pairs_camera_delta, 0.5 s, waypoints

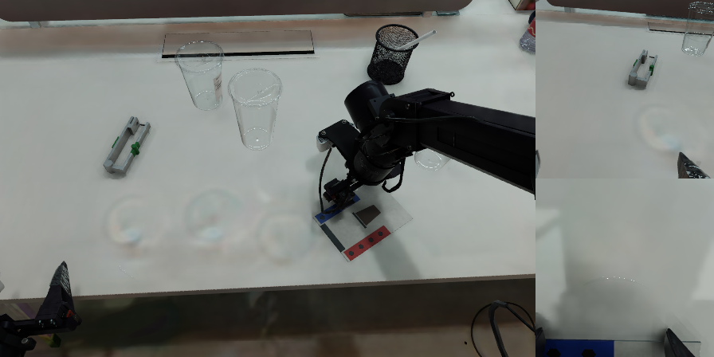R 156 20 686, -11 40 91, 83 -46 30, 71. L -315 126 490, -7 -69 72, 100 -10 1, 88. Camera 604, 0 -54 -84

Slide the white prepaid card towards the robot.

R: position x=+35 y=+34 z=-17 rotation rx=-3.8 ry=+11.2 rz=+15.0 grip=-1
